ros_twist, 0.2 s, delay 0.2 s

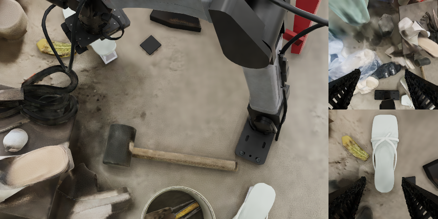R 415 -242 89, 19 -12 -97, -55 -84 0, 78. L 268 273 313, 48 0 -88, 1 -100 1, 94. Camera 148 27 761, 9 -24 -97, -92 -40 1

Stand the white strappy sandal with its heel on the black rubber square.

right_twist: {linear: {x: 0.003, y: 0.000, z: -0.037}, angular: {x: 0.02, y: 0.00, z: 0.01}}
right_gripper: {position: 0.078}
left_twist: {linear: {x: 0.000, y: 0.000, z: 0.000}, angular: {x: 0.00, y: 0.00, z: 0.00}}
left_gripper: {position: 0.094}
